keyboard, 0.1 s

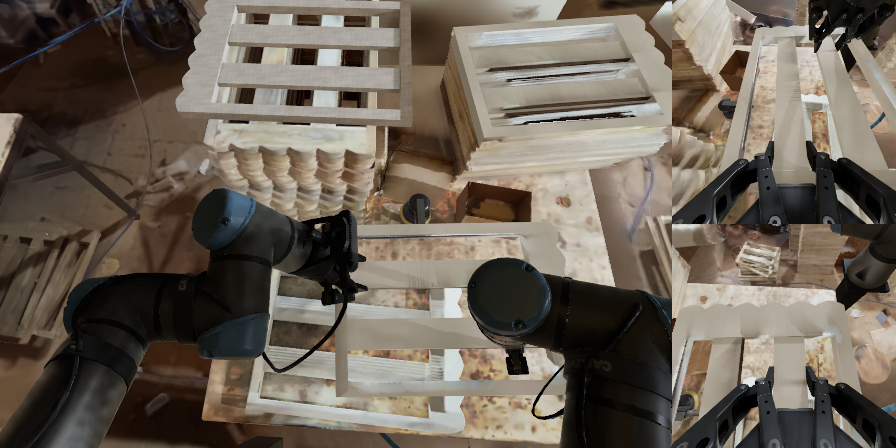R 277 658 94, 40 92 1, 2 0 -100, 50. L 27 659 195, 58 81 1, 1 0 -100, 50. Camera 829, -2 91 41, 100 2 0

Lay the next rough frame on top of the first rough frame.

R> a5 f3 s2 x40 L> a4 f3 s1 x40
